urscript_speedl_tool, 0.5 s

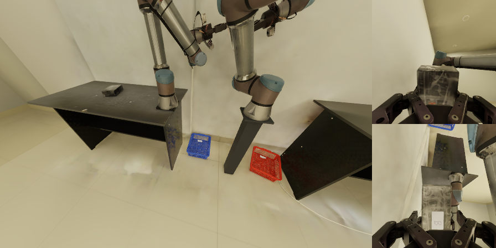R 334 -40 842, -89 42 17, -14 10 -98, 88. L 269 -82 848, 95 -28 -16, -14 9 -99, 72. Camera 1112, 0 62 78, 100 0 0

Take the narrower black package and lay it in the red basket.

speedl(in_tool([0.000, 0.001, 0.056, 0.00, 0.00, 0.00]), a=5) # right
rq_move(0) # right
speedl(in_tool([0.000, 0.000, 0.000, 0.00, 0.00, 0.00]), a=5) # left
rq_move(161) # left
